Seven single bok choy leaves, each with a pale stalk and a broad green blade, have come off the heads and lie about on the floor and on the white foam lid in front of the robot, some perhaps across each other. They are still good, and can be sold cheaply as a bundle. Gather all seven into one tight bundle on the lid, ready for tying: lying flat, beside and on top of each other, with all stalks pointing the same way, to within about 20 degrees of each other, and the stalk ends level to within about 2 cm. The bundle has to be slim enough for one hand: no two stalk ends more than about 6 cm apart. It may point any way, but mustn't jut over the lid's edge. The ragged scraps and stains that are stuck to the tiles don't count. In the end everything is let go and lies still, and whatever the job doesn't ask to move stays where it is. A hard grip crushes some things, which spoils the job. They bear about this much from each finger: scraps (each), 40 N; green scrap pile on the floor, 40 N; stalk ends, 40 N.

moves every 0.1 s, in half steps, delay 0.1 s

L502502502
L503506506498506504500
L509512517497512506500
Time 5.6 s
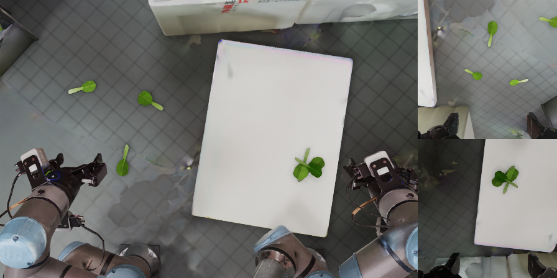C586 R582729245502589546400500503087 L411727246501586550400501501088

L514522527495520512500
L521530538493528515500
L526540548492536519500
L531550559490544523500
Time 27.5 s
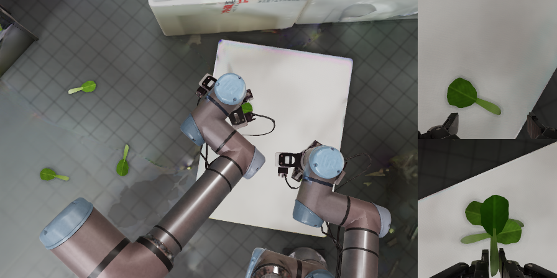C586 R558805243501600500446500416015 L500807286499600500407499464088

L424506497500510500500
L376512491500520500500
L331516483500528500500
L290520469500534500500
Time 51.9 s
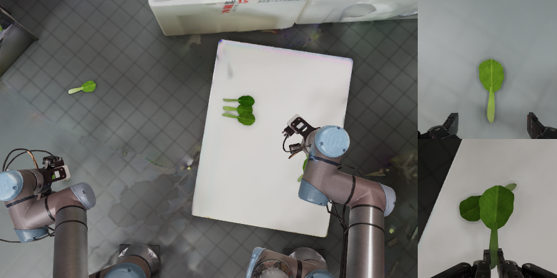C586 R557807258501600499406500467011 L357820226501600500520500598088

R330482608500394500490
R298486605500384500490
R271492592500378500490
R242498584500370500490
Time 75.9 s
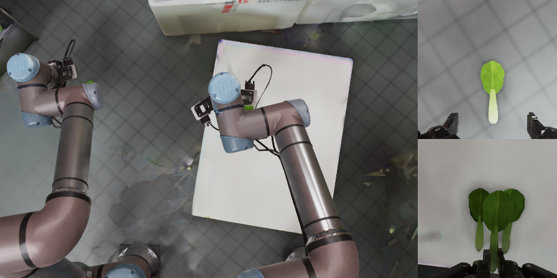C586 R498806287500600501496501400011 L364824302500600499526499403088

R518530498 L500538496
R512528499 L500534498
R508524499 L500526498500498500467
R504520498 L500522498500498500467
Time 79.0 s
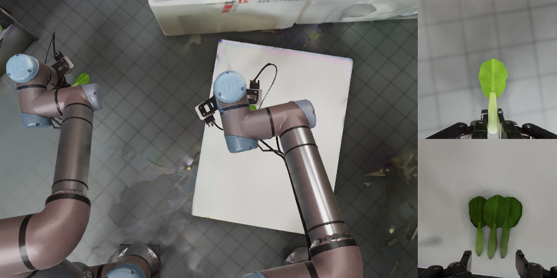C586 R500802287500600500496500400065 L365821302500600499565499424014

R500494500500500500522 L500490502
R500496500500500500510 L500492502
L500494502
hold
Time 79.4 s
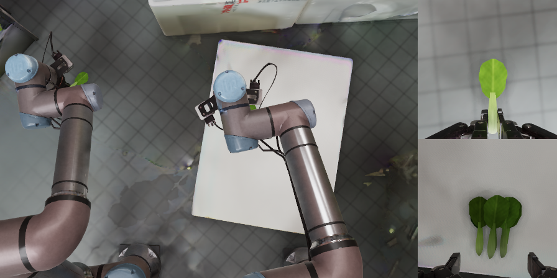C586 R500801287500600500496500400087 L365820302500600500566500425014

hold
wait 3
R524494500500504500500
R588478504500518500500
R677460497500536500500
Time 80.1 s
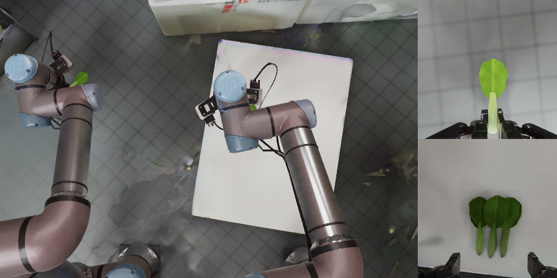C586 R502800287500600500495500400087 L365820302500600500566500425014

R769442479500554500500
R735450478500548500500
R775444450500558500500
R703460456500544500500
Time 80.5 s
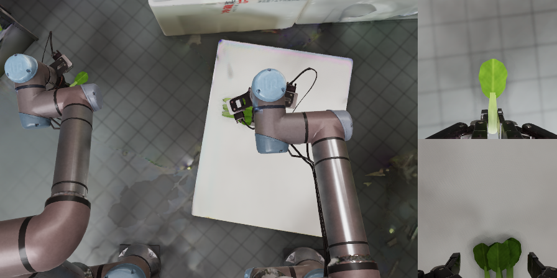C586 R530794286500600500476500403087 L365820302500600500566500425014

R733456428500554500500
R741458405500560500500
R694468417500548500500
R681472409500548500500
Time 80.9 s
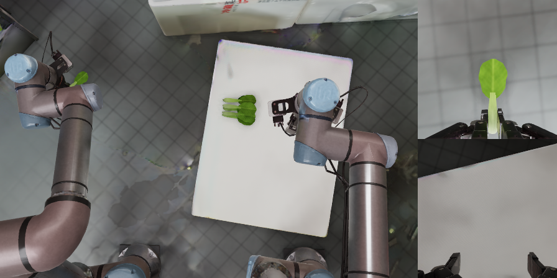C586 R558788277500600501454501411087 L365820302500600500566500425014

R637480422498538500500
R593488442498526500500
R558494461498516500500
R530498479500508500500
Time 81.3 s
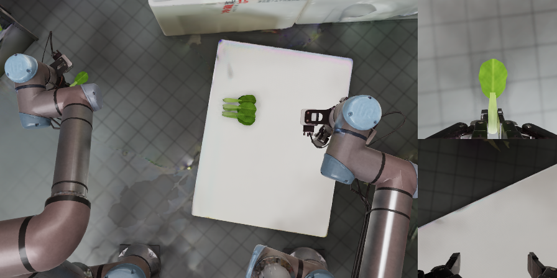C586 R573786269501600500442501418087 L365820302500600500566500425014

R515500487
R507502493
R502502496
hold
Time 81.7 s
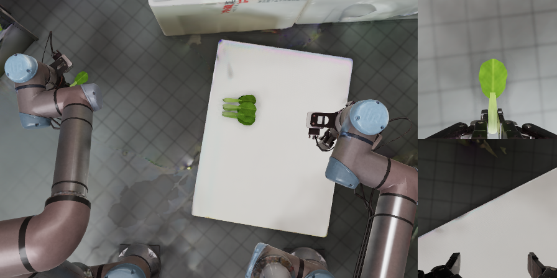C586 R575786268501600500441501419087 L365820302500600500566500425014

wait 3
L518498506500502500490
L569490520500512500490
L647478539500526500490
L740464553500544500490
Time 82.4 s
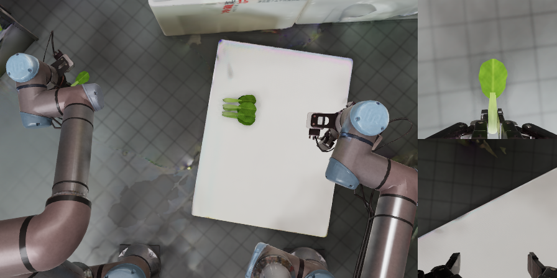C586 R575786268500600500441501419087 L369819303500600500564500423014

L713466545500538500490
L780458541500550500490
L715466525500538500490
L784456513500550500490
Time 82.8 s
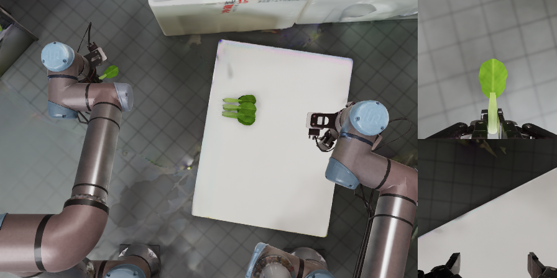C586 R575786268500600500441501419087 L398815310500600500549500413014

L721466503500540500490
L791456483500554500490
L727466480500542500490
L789456453500554500490
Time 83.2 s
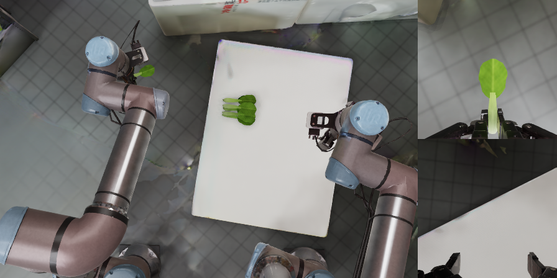C586 R575786268500600500441501419087 L429810310500600500532499405014

L723466457500542500490
L771458429500552500490
L706468440500540500490
L741462413500546500490
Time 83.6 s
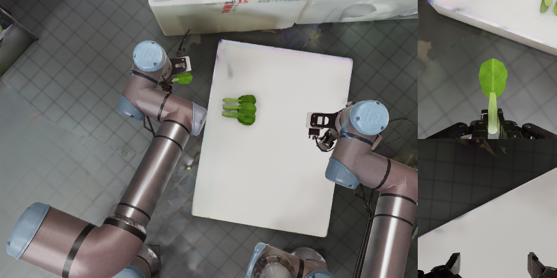C586 R575786268500600500441501419087 L459806304500600499513499401014

L746460395500550500490
L697468411500540500490
L681470407500538500490
L637476422500530500490
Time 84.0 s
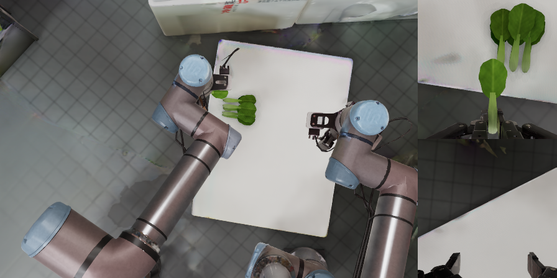C586 R575786268500600500441501419087 L485802294500600499495499400014

L595482444500520500490
L559488463500512500490
L532494479500506500490
L515496489
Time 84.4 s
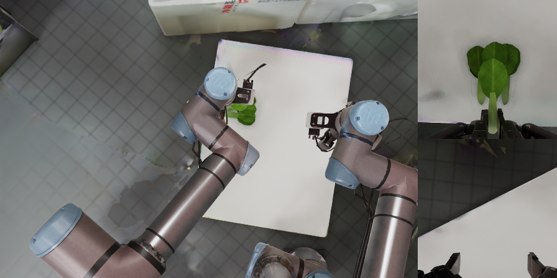C586 R575786268500600500441501419087 L496800287500600499487499401014

L507498495
L502498496
hold
hold
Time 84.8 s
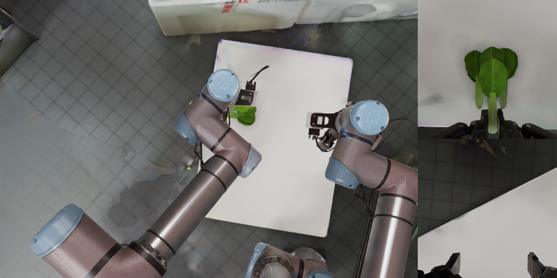C586 R575786268500600500441501419087 L497800287500600499486499401014

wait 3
L508510501
L514520499
L522530498
L526538498
L528540498
L522532500
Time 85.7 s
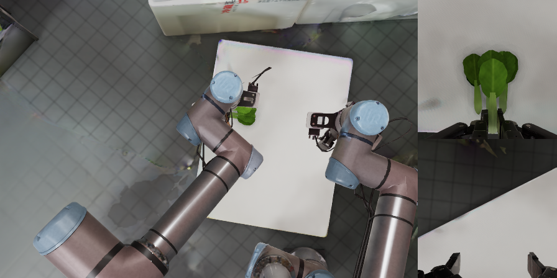C586 R575786268500600500441501419087 L499803286500600500486500401014

L516530499
L510526501
L506522501
L504520500
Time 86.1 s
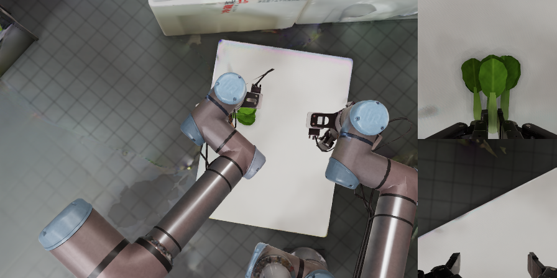C586 R575786268500600500441501419087 L501806286500600500486500401014

L502514500500500500514
L502510500500500500509
L502506500500500500509
L500504500500500500509
